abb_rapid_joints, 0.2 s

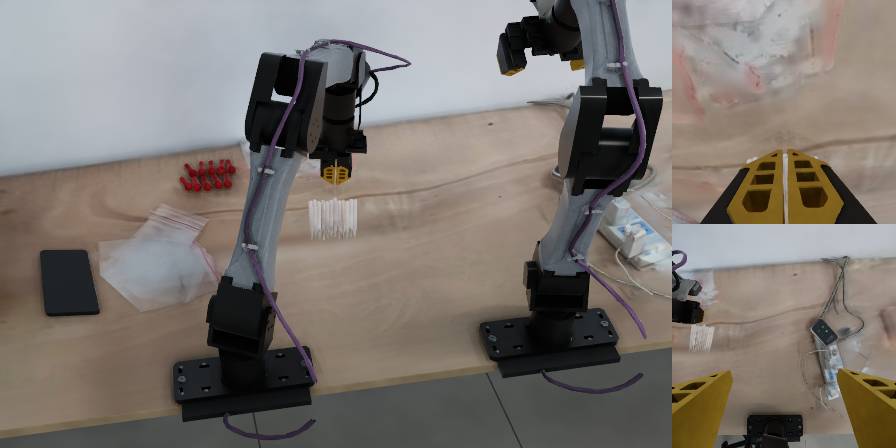R joints -12 77 99 -84 -6 -10, 274 -271 307, 47 0 -88, 0 -100 0, 93. L joints -27 133 112 -69 -2 -18, 398 29 35, 0 4 -100, -17 -99 -4, 0. Camera -795 229 972, 75 -13 -65, -17 -99 0
T_ROB_R: MoveAbsJ [-12.0,77.0,98.5,-83.9,-6.0,-10.4], vmax, fine, tool0;
T_ROB_R: g_MoveTo 93.0;
T_ROB_L: MoveAbsJ [-27.4,133.2,111.6,-69.3,-2.0,-17.8], vmax, fine, tool0;
T_ROB_L: g_MoveTo 0.0;

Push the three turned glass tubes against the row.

T_ROB_L: MoveAbsJ [-27.5,132.9,110.3,-68.4,-0.3,-18.5], vmax, fine, tool0;
